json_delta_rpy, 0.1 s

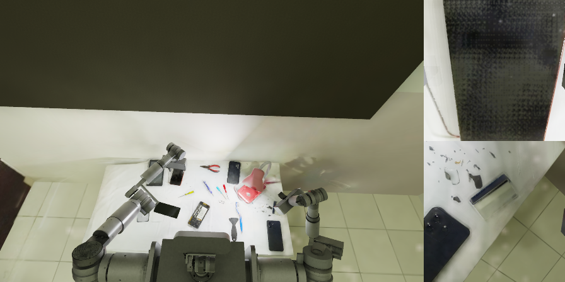R 379 -414 197, 32 3 -95, 62 -77 18, 80. L 629 216 35, 1 0 -100, -13 -99 0, 80. Camera -80 -19 1435, 57 0 -82, 3 -100 2

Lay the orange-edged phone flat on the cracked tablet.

{"left": {"position": {"x": 0.0, "y": -0.2, "z": -3.2}}}
